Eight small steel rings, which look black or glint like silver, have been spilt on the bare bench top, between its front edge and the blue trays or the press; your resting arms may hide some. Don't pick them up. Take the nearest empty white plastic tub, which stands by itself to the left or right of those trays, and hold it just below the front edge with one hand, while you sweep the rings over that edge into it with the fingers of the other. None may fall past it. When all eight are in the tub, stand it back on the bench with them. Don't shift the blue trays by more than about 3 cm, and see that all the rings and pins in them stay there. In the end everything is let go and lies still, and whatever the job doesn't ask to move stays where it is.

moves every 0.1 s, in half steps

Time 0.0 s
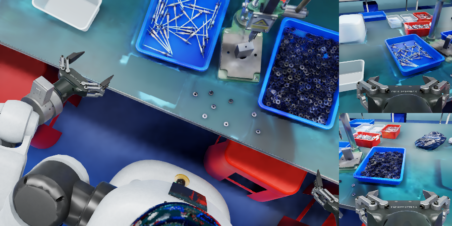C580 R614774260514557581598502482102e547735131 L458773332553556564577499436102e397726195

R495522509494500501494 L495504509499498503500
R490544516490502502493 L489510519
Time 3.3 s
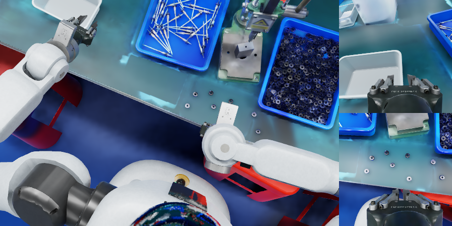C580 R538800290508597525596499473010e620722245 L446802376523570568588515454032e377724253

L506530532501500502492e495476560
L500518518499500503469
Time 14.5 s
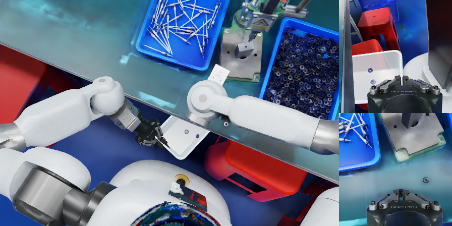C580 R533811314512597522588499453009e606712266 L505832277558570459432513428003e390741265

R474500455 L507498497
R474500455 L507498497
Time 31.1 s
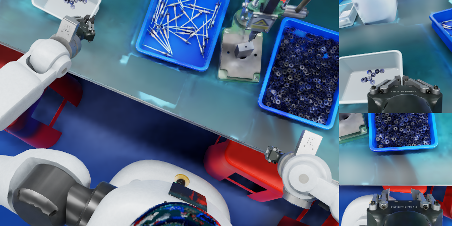C580 R579786271510597522592499461051e641682203 L446804379523570568587516454003e375720260

L497500499500498500530
L497500499500498500530
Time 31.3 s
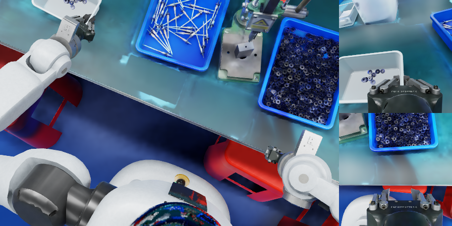C580 R579786271510597522592499461051e641682203 L446804379523570568588516455017e375720260

L499500498500500500523
L500500500500500500507
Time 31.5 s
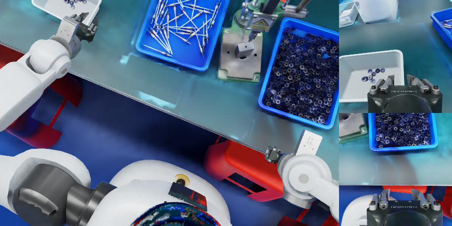C580 R579786271510597522592499461051e641682203 L445805379523570568588516455031e375720260

hold
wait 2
L497482484500500500506
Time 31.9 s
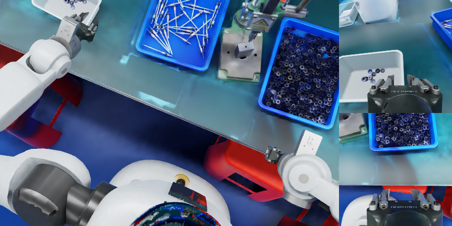C580 R579786271510597522592499461051e641682204 L445804378523570568588516455032e375720259

L491464467500500500506
L486446447501502502512e473440462
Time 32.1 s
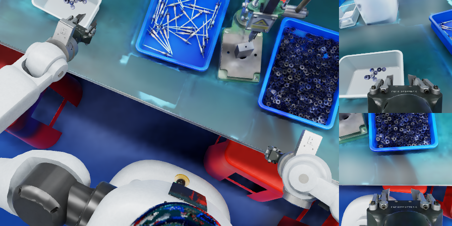C580 R579786271510597522592499461051e641682204 L444800374522570568588516455038e373716255

L483436435500500500509e473434447
L489442443500502500511
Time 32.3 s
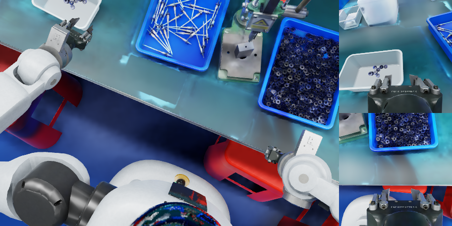C580 R579786271510597522592499461051e641682204 L442793368522570568588516455045e370710250

L491452453500502500507
L496474473
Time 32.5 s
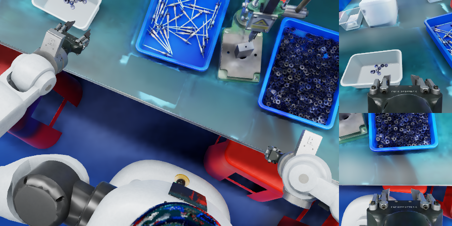C580 R579786271510597522592499461051e641682204 L441789364523570568588516454049e370708245

L500492491e496482500
Le495484509
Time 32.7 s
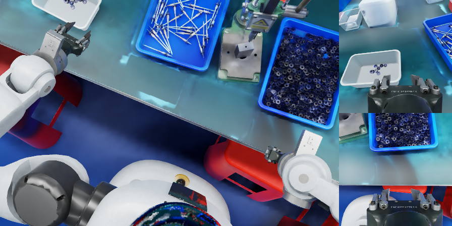C580 R579786271510597522592499461051e641682204 L441789363523570568587515454050e369707245

hold
hold
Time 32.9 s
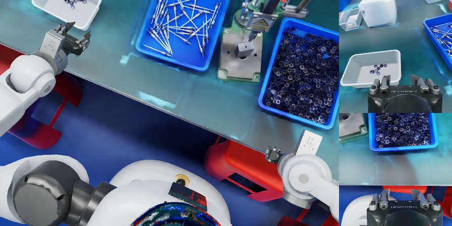C580 R579786271510597522592499461051e641682204 L441789363523570568587516454050e369706245

hold
hold
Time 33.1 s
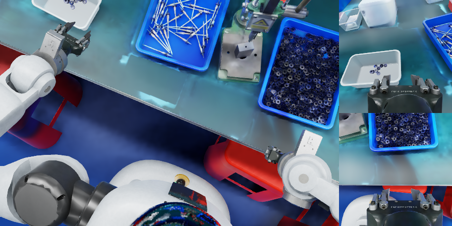C580 R579786271510597522592499461051e641682204 L441789363523570568587516454050e369706245

hold
hold
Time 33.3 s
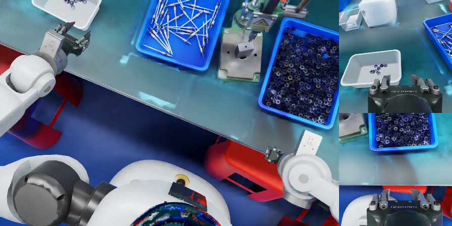C580 R579786271510597522592499461051e641682204 L441789363523570568587516454050e369706245

hold
hold
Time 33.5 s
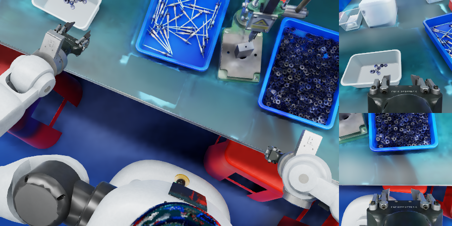C580 R579786271510597522592499461051e641682204 L441789363523570568587516454050e369706245

hold
hold
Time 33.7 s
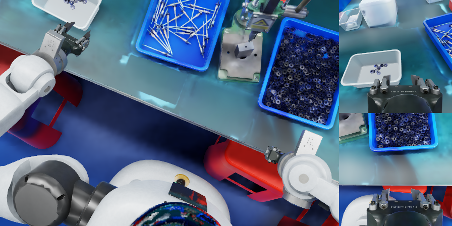C580 R579786271510597522592499461051e641682204 L441789363523570568587516454050e369706245

hold
hold
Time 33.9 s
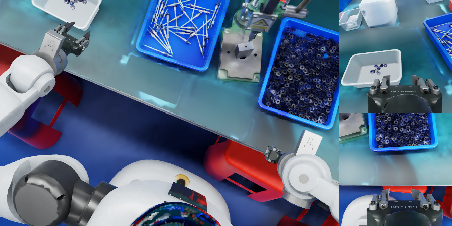C580 R579786271510597522592499461051e641682204 L441789363523570568587516454050e369706245

done
